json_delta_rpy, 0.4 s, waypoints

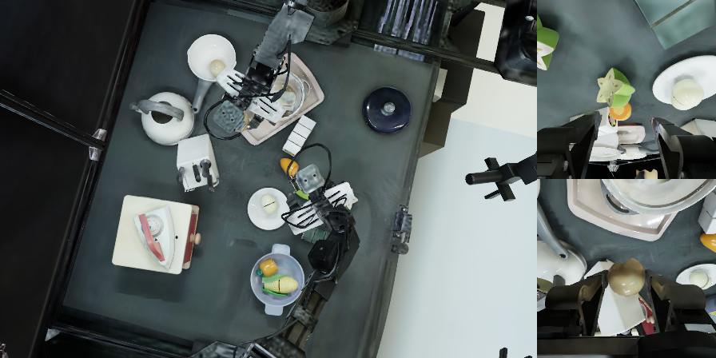R 108 -125 107, 21 39 -90, -93 38 -6, 43. L -71 -6 69, 42 -38 -83, 70 72 3, 55. Camera -11 87 1082, 3 -10 -99, -97 -25 0

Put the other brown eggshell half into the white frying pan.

{"right": {"position": {"x": 25.4, "y": -34.7, "z": -1.7}, "rotation": {"roll": -0.6, "pitch": 1.3, "yaw": 13.2}, "grip": 0.00}, "left": {"position": {"x": 6.2, "y": -15.4, "z": 0.2}, "rotation": {"roll": -1.8, "pitch": 0.0, "yaw": -0.1}}}
